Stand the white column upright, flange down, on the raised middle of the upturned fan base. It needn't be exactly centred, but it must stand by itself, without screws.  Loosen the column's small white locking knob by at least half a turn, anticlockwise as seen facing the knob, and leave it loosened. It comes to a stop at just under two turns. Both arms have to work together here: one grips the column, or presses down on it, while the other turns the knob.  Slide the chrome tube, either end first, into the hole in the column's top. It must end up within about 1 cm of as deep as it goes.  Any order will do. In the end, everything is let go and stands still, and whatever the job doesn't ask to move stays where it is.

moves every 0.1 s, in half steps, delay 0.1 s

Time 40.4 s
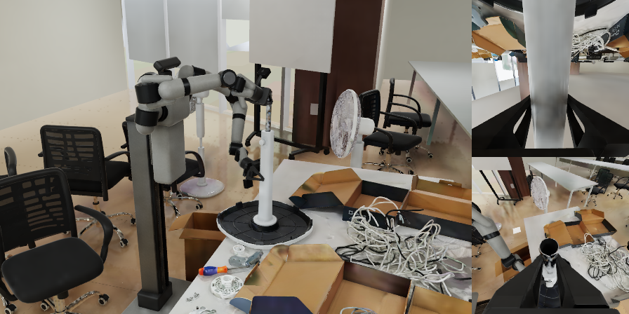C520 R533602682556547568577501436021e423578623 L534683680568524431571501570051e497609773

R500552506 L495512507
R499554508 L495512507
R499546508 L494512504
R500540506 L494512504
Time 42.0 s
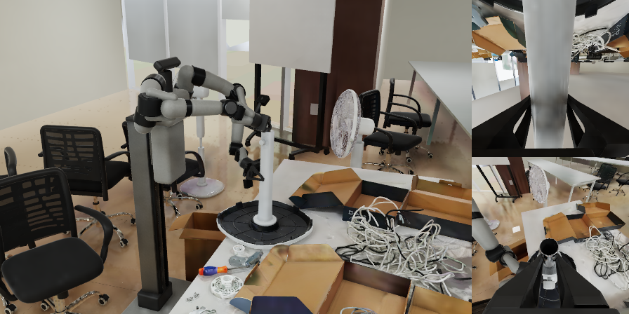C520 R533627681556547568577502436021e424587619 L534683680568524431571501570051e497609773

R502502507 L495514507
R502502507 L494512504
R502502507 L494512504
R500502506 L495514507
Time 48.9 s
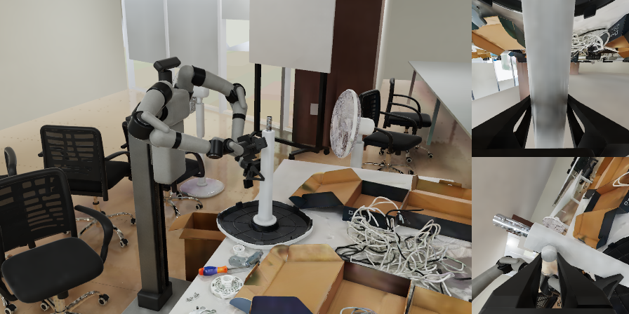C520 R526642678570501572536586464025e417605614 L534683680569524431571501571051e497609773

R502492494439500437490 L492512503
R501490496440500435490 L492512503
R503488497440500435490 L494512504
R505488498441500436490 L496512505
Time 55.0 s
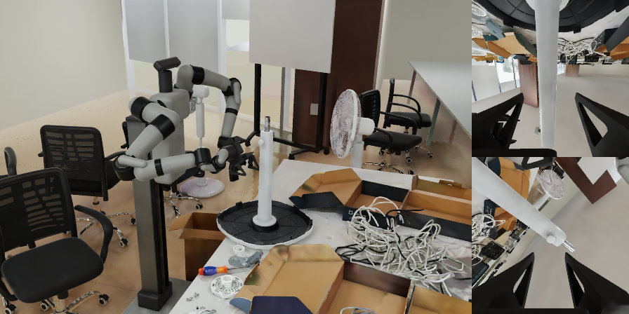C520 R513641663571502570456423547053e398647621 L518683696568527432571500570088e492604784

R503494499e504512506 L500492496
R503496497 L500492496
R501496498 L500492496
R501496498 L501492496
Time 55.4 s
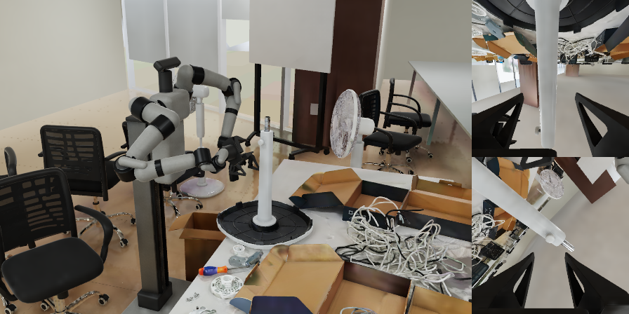C520 R513640663571501571455423546053e398648622 L518682696568527431571500570088e492604784

R503496499 L501494496
R503496497 L501494496
R503496499 L501494496
R501496498 L501494496
R501496498 L501494496
R503496499 L501494496
R503496497 L501496498
R503496499
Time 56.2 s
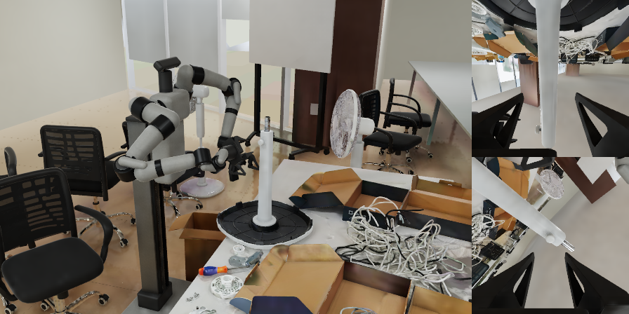C520 R513640663571501571456423546053e398648622 L518682696567527431571500570088e492604784

R501496498
R501496498
R503496499
R503496497
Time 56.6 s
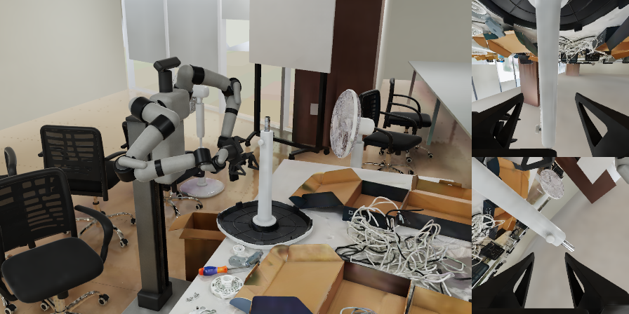C520 R513640663571501571456423546053e398648622 L518682696568526431571500570088e492604784

R503496499
R501496498
R501496498
R503496499
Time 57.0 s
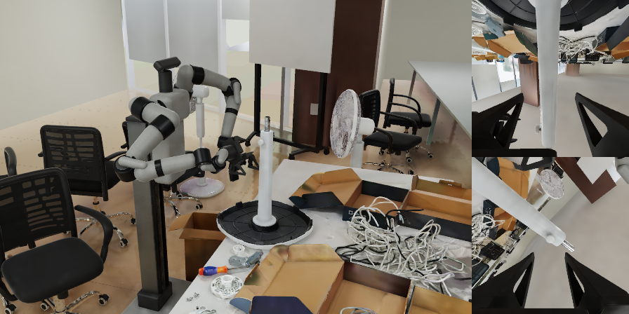C520 R513640663571501571456423546053e398648622 L518682696568526431571500570088e492604784

R503496497
R503496499
R501496498
R501496498
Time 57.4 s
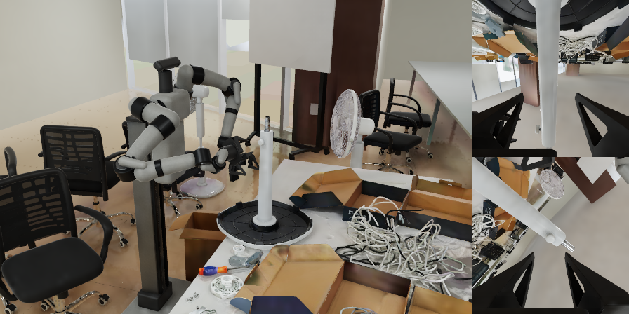C520 R513640663571501571456423546053e398648622 L518682696568526431571500570088e492604784

R503496497
R503496497
R501496498
R501496498
R503496499
R503496497
R501496498
R501496498
R503496499
done
